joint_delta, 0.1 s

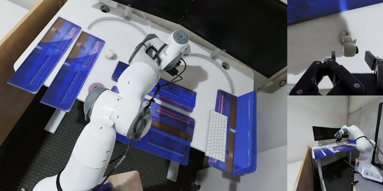R joints -26 42 -17 -74 16 136 -6, 661 -508 80, 30 -23 -93, 61 79 0, 63. Camera -10 -4 994, 42 -31 -85, -14 -95 28

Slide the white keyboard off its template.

R505433471438485493536499
